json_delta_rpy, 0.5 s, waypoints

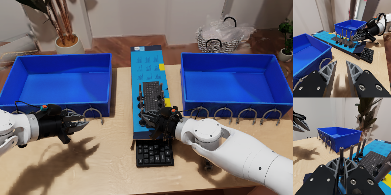R 556 3 94, 56 77 -31, 81 -59 0, 8. L 500 200 150, 50 -69 -52, -81 -59 0, 22. Camera 81 -5 796, 62 0 -78, 0 -100 0

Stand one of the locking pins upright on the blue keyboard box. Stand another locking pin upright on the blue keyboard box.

{"right": {"position": {"x": -0.6, "y": 0.3, "z": -5.1}, "rotation": {"roll": -0.2, "pitch": 0.0, "yaw": 0.1}, "grip": 0.00}, "left": {"position": {"x": 0.0, "y": -0.1, "z": 0.0}, "rotation": {"roll": 0.0, "pitch": 0.0, "yaw": -0.1}}}
